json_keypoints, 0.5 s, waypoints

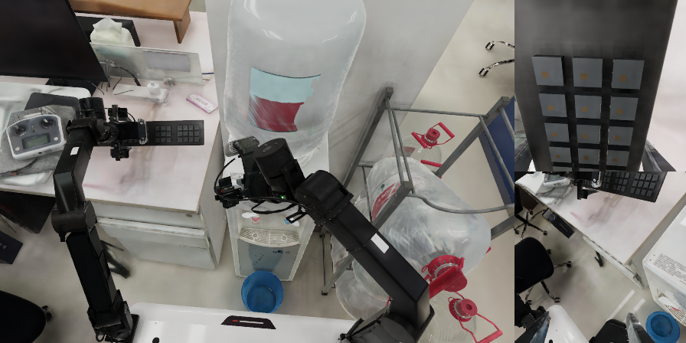R 261 36 348, 35 69 -63, 61 -68 -41, 62. L 553 420 134, 61 -9 -79, -79 -8 -60, 81. Camera -81 -44 932, 55 3 -84, 8 -100 1
{"right": {"points": [218.2, -47.1, 422.8, 235.8, 64.0, 364.4, 285.3, 8.5, 330.8]}, "left": {"points": [479.5, 430.6, 228.1, 512.5, 416.0, 103.0, 592.7, 424.4, 164.1]}}

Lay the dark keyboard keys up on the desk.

{"right": {"points": [218.3, -47.3, 422.6, 236.1, 63.8, 364.2, 285.4, 8.3, 330.5]}, "left": {"points": [532.7, 437.9, 186.6, 587.8, 433.0, 76.0, 633.3, 432.4, 114.8]}}
